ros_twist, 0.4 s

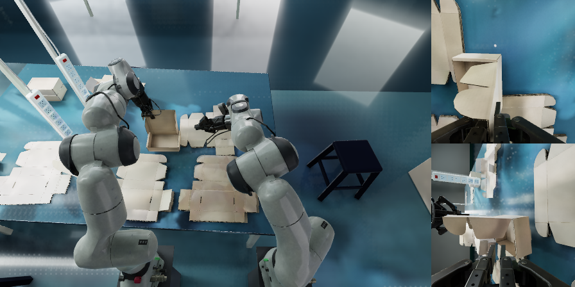R 638 90 188, 12 90 -43, 2 -43 -90, 11. L 685 333 213, -1 -25 -97, 100 1 -2, 3. Camera -138 -7 1170, 56 0 -83, 1 -100 1

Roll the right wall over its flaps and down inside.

right_twist: {linear: {x: 0.080, y: 0.097, z: -0.034}, angular: {x: -0.21, y: -0.09, z: -0.01}}
right_gripper: {position: 0.004}
left_twist: {linear: {x: 0.073, y: 0.062, z: -0.027}, angular: {x: 0.01, y: -0.01, z: 0.03}}
left_gripper: {position: 0.000}
